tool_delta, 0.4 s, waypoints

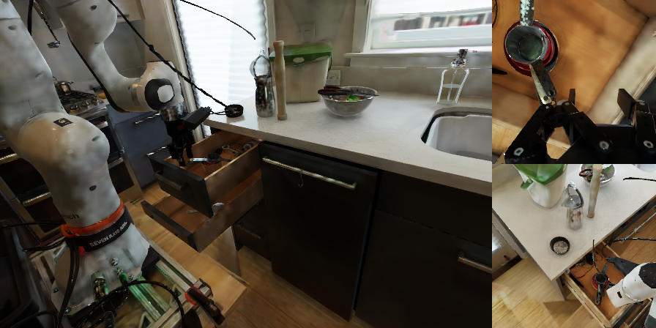R -277 418 786, -1 100 -1, -24 -1 -97, 56. Camera 365, -6 51 86, 99 13 0

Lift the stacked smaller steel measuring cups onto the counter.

R499417498499489463499
